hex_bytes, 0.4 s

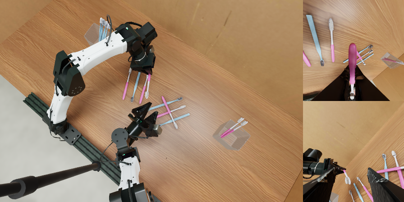R 9 759 166, 63 7 77, 44 79 -44, 54. L -2 805 348, 38 89 -27, 91 -40 -6, 12. Camera 946, 1 97 26, 100 -1 0

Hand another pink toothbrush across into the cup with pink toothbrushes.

6516B682C88693795A70E7CB86887E79071B4E4FFF
